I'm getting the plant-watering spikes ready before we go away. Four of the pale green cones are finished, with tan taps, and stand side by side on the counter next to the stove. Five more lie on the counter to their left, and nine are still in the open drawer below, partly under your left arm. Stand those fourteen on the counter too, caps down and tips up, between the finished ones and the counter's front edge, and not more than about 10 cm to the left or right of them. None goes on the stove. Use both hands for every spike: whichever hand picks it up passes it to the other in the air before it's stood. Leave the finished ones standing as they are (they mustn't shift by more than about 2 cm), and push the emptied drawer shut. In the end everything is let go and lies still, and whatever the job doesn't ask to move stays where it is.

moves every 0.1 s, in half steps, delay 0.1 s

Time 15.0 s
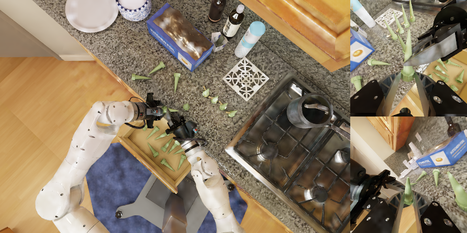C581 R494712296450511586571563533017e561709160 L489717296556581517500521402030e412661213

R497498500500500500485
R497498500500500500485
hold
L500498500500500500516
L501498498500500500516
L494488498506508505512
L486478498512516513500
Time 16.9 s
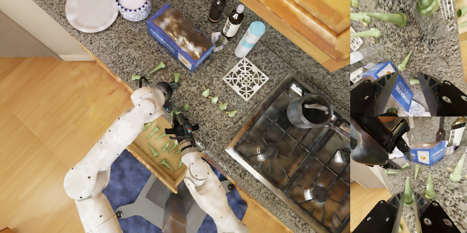C581 R503719293476547585596523515016e560703166 L495715326519585549410535475044e432662228

R518510497491506471490 L526534544531540532500
R517510499491506471490 L521538540528538532500
R510508501493504481490 L516532524517528523500
R506506502496504489490e508474518 L509526514509516514500
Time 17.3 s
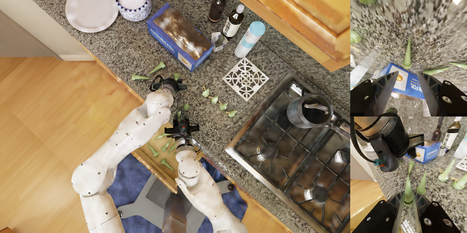C581 R506721292490556582599504510016e557699170 L501721335517576562401515508044e436664229

R507508501498502493490e515480513 L501512508506506505500
R506502502 L501508498
R507504501
R504502501
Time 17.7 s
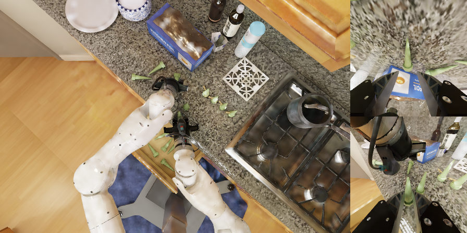C581 R506721293492557582600500509016e557696172 L502723337517575564401511513044e437665230

R503502500
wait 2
R503514500 L505518515
R502524501502500501490 L509534529
R503526503 L507544535
R503522500 L501542535
